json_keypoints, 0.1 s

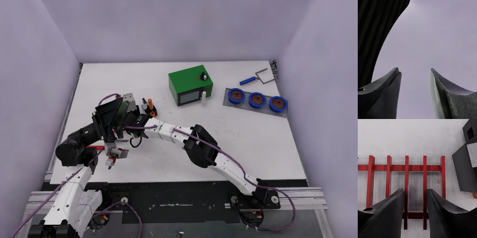R 365 222 45, 77 25 -59, 29 -96 -2, 29. L 207 168 399, 29 -89 34, 39 -22 -89, 42. Camera -168 3 941, 51 0 -86, -1 -100 0
{"right": {"points": [272.6, 191.9, 116.2, 357.5, 244.8, 45.5, 371.7, 198.3, 44.6]}, "left": {"points": [171.7, 274.9, 357.3, 218.7, 161.0, 370.9, 194.4, 174.5, 426.4]}}

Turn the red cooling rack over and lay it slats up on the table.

{"right": {"points": [276.6, 190.6, 118.0, 368.0, 227.6, 48.8, 373.4, 208.3, 48.6]}, "left": {"points": [173.5, 275.7, 355.9, 222.4, 162.8, 370.6, 198.3, 176.8, 426.4]}}
